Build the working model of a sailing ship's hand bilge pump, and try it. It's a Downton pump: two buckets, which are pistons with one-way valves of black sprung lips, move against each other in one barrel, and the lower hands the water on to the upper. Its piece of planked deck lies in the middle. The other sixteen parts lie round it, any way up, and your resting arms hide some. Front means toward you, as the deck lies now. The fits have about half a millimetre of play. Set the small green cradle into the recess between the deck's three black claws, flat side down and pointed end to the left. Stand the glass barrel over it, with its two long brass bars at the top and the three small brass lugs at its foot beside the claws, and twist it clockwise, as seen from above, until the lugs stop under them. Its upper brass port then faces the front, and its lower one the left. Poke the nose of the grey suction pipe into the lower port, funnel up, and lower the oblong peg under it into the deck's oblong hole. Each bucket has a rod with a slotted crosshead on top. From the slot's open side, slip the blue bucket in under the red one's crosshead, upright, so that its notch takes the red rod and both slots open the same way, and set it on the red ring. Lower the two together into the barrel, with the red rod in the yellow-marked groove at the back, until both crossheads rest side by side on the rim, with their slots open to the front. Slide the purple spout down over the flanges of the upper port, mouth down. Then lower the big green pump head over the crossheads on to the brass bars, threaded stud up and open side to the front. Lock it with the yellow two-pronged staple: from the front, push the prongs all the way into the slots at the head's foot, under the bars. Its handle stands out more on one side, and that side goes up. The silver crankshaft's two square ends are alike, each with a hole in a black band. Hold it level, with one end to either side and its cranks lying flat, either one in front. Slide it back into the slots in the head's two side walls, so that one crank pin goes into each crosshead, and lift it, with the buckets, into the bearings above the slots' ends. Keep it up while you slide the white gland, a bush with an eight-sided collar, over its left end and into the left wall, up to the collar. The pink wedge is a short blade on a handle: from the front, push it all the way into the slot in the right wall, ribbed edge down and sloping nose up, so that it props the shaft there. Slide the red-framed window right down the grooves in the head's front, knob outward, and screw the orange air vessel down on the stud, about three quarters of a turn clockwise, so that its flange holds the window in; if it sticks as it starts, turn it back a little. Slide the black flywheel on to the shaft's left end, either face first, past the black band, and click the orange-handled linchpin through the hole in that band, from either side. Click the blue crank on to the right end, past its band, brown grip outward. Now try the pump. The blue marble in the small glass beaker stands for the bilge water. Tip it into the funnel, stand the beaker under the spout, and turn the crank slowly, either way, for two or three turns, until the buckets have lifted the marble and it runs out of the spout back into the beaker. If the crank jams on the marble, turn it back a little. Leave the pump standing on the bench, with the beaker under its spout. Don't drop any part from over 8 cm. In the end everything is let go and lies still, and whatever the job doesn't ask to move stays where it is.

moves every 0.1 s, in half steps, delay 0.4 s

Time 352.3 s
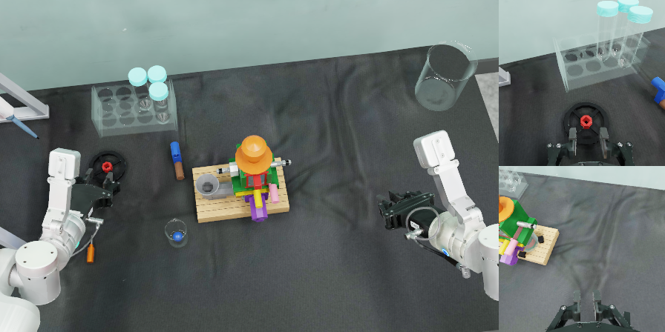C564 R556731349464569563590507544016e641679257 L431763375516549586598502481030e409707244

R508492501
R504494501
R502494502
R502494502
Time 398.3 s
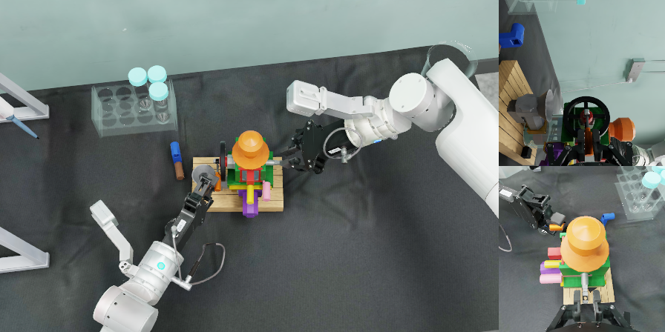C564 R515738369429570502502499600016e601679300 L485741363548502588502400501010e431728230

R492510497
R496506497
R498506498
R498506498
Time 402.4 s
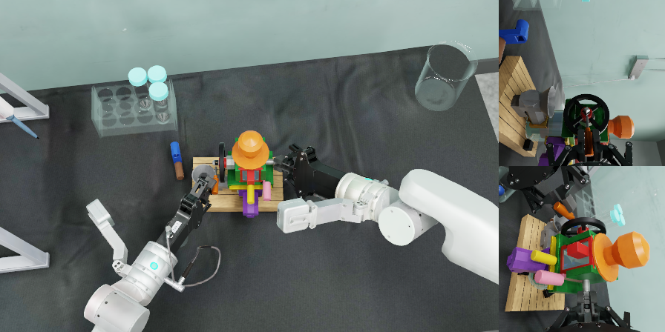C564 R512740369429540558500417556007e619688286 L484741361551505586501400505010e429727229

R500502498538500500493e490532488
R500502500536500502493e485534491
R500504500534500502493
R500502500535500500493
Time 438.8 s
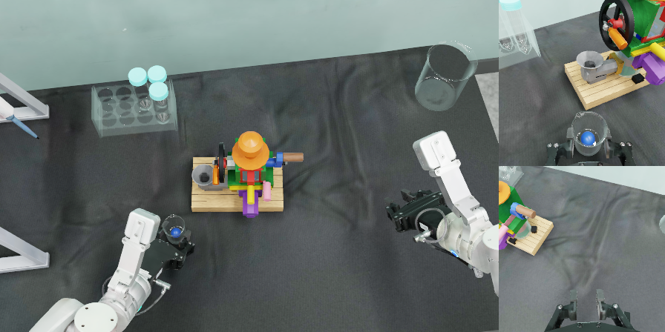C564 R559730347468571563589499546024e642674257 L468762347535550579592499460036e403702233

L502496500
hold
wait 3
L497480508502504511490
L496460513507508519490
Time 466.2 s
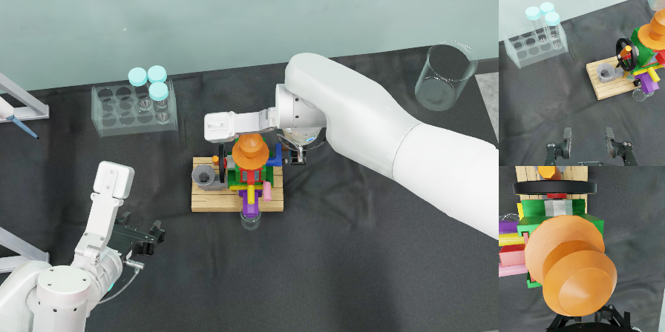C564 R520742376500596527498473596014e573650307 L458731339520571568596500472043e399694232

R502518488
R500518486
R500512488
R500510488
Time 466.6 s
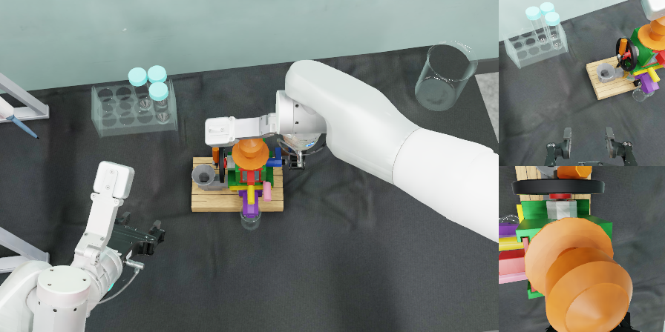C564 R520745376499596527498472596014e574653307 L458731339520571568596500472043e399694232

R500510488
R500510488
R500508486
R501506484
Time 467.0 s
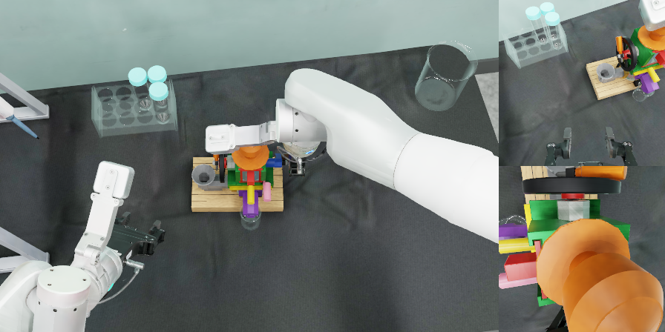C564 R520747374500596528499472596014e575654307 L458731339520571568596500472043e399694232

R500506486e514510500
R499504494e510510502
R499504496
hold
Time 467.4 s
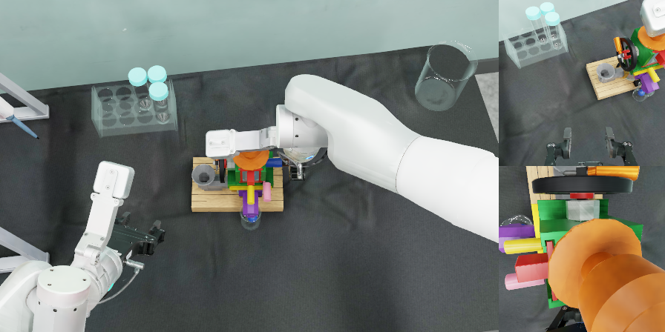C564 R520748372500596527499473596014e576654307 L458731339520571568596500472043e399694232

hold
hold
R502502490
R501502484
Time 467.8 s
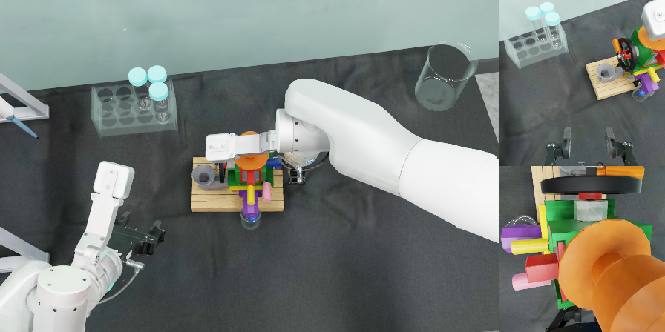C564 R520748371499596527499473596014e577655307 L458731339520571568596500472043e399694232

R501500484
R499496484
R499494484
R499492484
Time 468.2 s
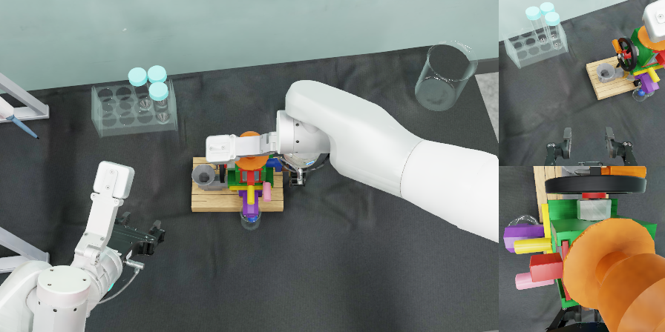C564 R520748369499596527499473596014e578655307 L458731339520571568596500472043e399694232

R500488486
R500488486
R500486488
R500484490
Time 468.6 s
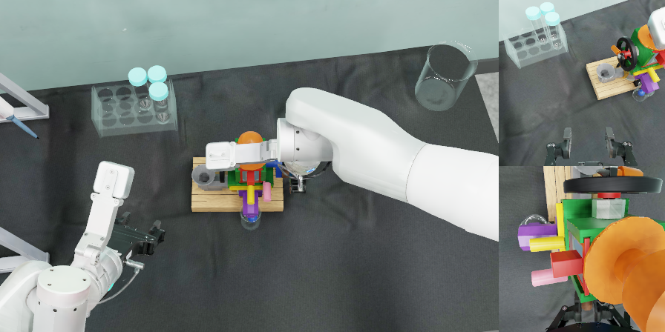C564 R520748366499596527499473596014e580654307 L458731339520571568596500472043e399694232

R499482492e499476496
R499482494e497474495
R498480498
R498480500
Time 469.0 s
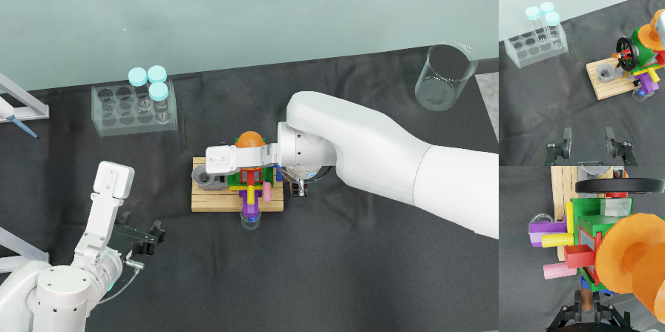C564 R520745364499596527499473596014e582652306 L458731339520571568596500472043e399694232

R498480502
R499480504
R499480506
R499480508
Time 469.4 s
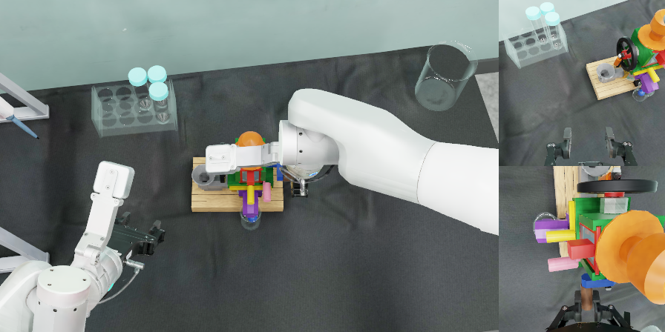C564 R520742363499596527499473596014e582649306 L458731339520571568596500472043e399694232

R498482512e487478496
R498484514e485478495
R499482518
R499486516
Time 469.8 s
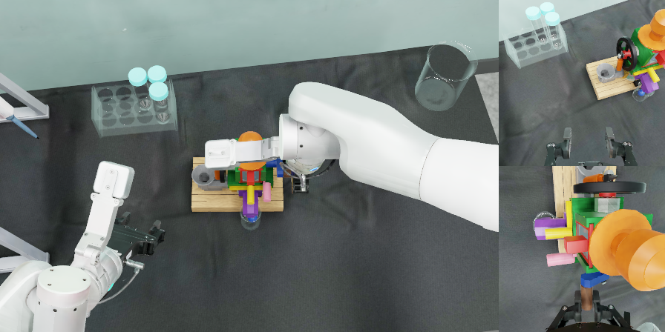C564 R520739364499596526499474596014e582646305 L458731339520571568596500472043e399694232

R499488516
R499490518
R500494514
R499496508
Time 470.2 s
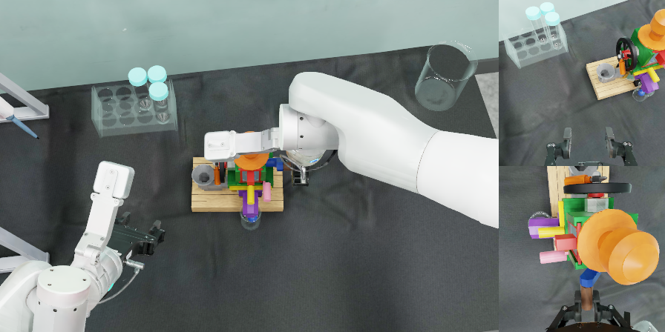C564 R520737366499596526499474596014e580644305 L458731339520571568596500472043e399694232

hold
hold
hold
hold
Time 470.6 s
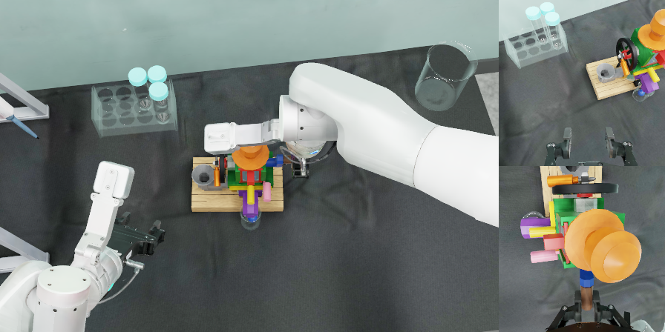C564 R520736368499596526499474596014e579644305 L458731339520571568596500472043e399694232

R500498502502500500515
R500498502502500500515
R500498500500500500513
hold
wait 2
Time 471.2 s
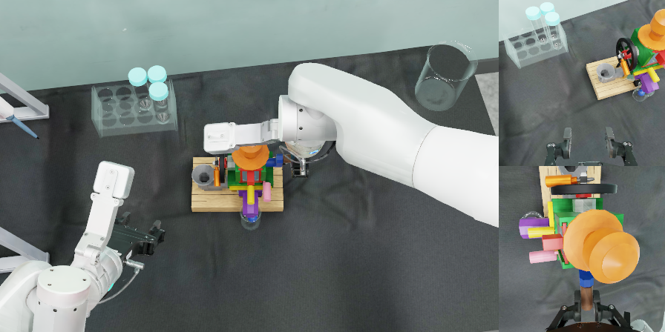C564 R520736368499596527499473596024e578644305 L458731339520571568596500472043e399694232

hold
R501482494
R500462488
R500444486502504502500
R500440486503506505500
R511448484508516512500
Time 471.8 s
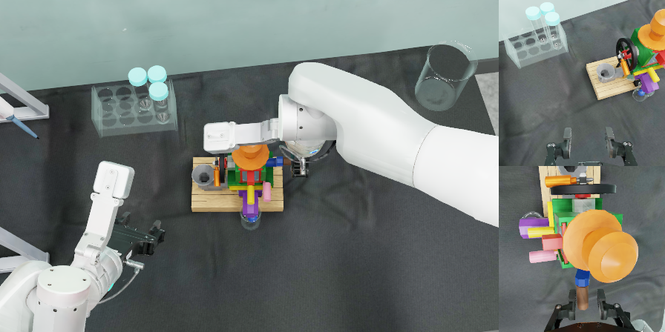C564 R520735368500596527499473596027e579642305 L458731339520571568596500472043e399694232

R519456481511526518500
R530476477510530522500
R533492475508530524500e590538485
R537508472506530525500e587544480
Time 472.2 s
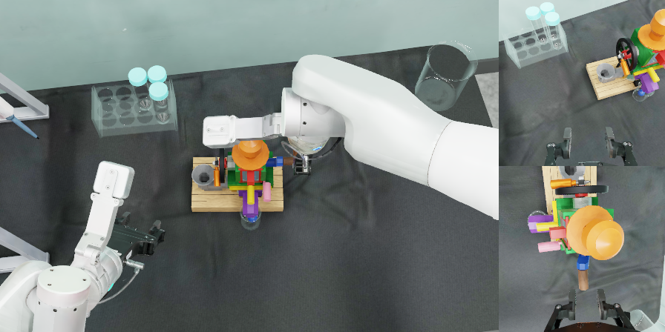C564 R521724365498595530506470595027e585639303 L458731339520571568596500472043e399694232

R542508479508528524500
R544516477506528525500
R545520475505528527500
R545522475505528527500e571516455
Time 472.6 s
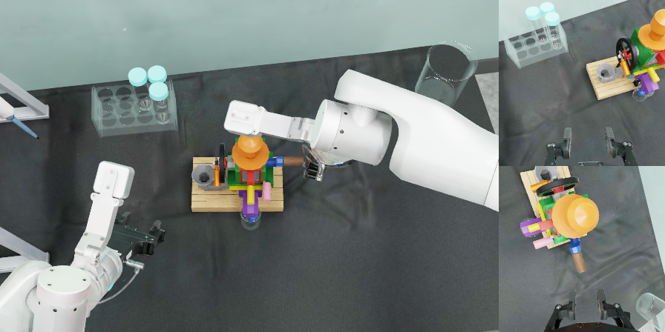C564 R527720361490591540532465588027e601645300 L458731339520571568596500472043e399694232

R547524476504528527500e565504450
R554518481506528525500
R554518481505528527500
R555526473501526529500
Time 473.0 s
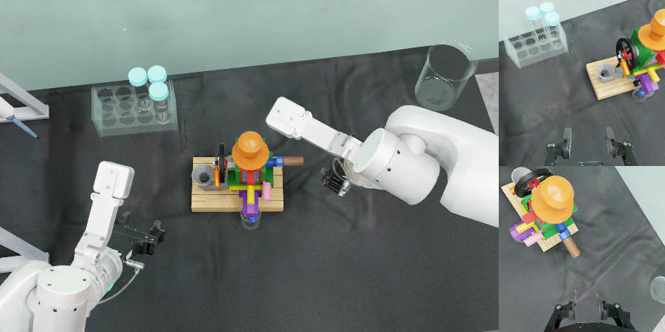C564 R534723357482586547555469578027e617654293 L458731339520571568596500472043e399694232

R555526473501526531500
R553524475502524527500
R547522476500520522500
R538518480499514516500
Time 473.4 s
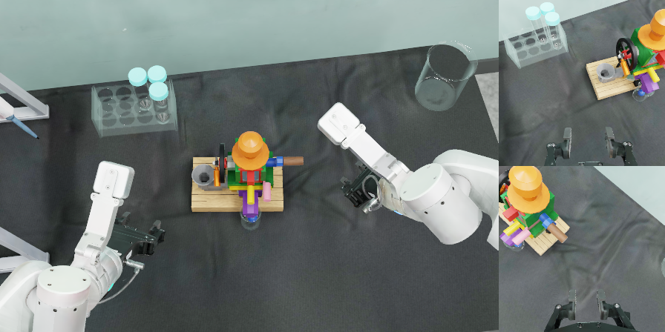C564 R544725354475579555574479564027e629658282 L458731339520571568596500472043e399694232

R527514486498510512500
R520510489499508508500
R518508489499506508500
R518508489499504508500
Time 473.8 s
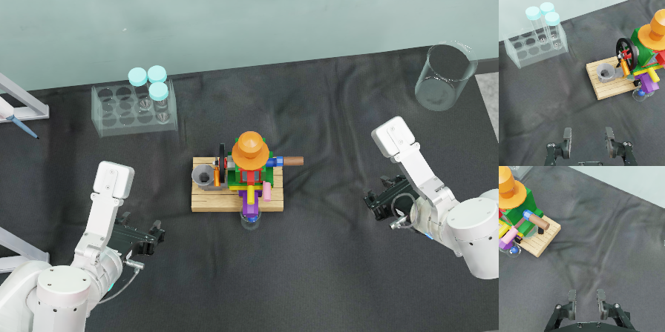C564 R553728351470574561584491553027e638662270 L458731339520571568596500472043e399694232

R518508491499504506500
R515506492499504506500
R514506492499504506500
R514506492501506506500
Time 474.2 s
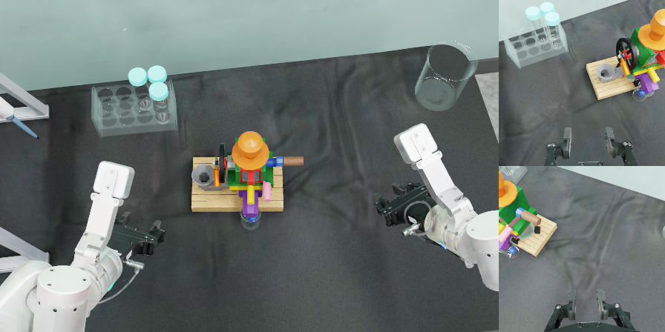C564 R556729349468572562587496549027e640663264 L458731339520571568596500472043e399694232

R507506493
R503506494
R502504498
hold
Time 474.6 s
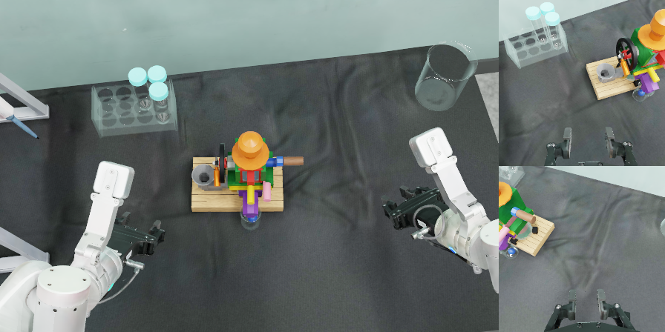C564 R559729348468570563589499546027e642663261 L458731339520571568596500472043e399694232

hold
hold
hold
hold
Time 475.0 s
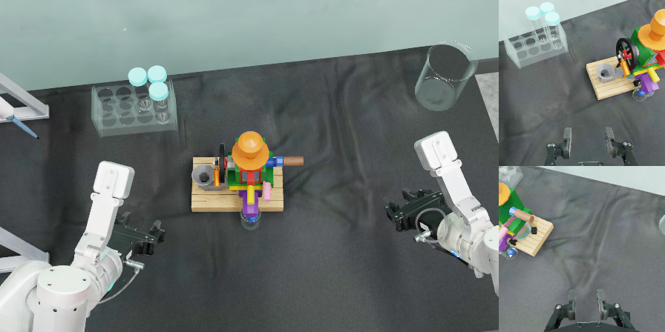C564 R559730347468570563589500546027e642663260 L458731339520571568596500472043e399694232

hold
hold
hold
hold
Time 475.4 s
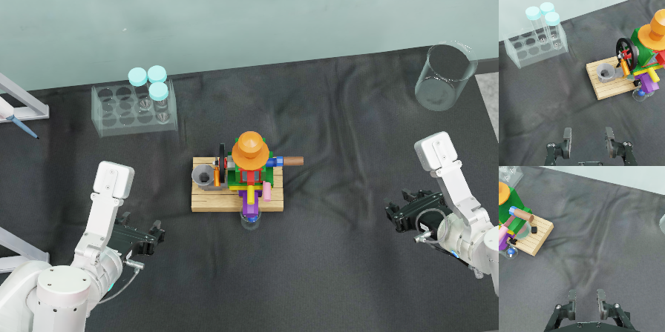C564 R559730347467570563589500546027e642663260 L458731339520571568596500472043e399694232

hold
hold
hold
hold
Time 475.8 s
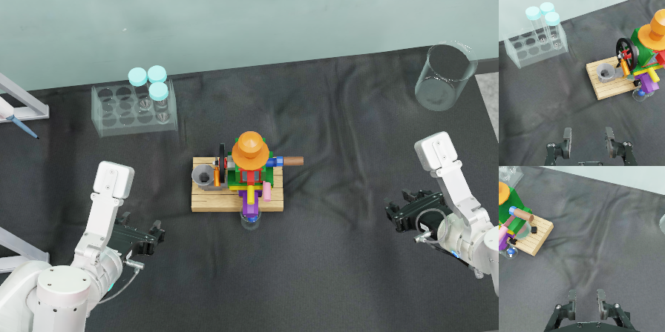C564 R559730347467570563589500546027e643663260 L458731339520571568596500472043e399694232

hold
hold
hold
hold
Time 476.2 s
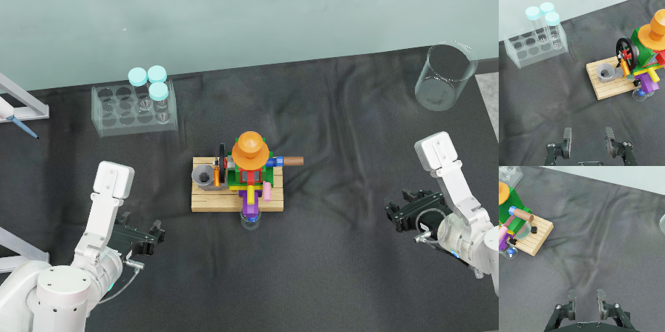C564 R559730347468570563589500546027e643663260 L458731339520571568596500472043e399694232

done
